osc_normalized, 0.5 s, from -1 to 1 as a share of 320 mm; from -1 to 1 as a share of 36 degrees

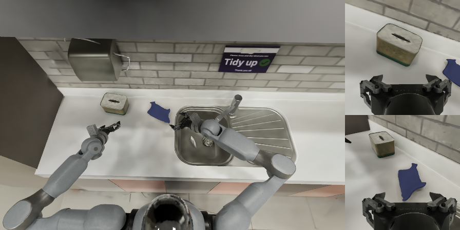R 572 -8 132, 49 64 -59, 79 -61 0, 101. L 537 381 125, 76 -2 -65, 19 -95 25, 101. Camera 30 -13 1194, 47 1 -88, 2 -100 0

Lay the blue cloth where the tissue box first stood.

done
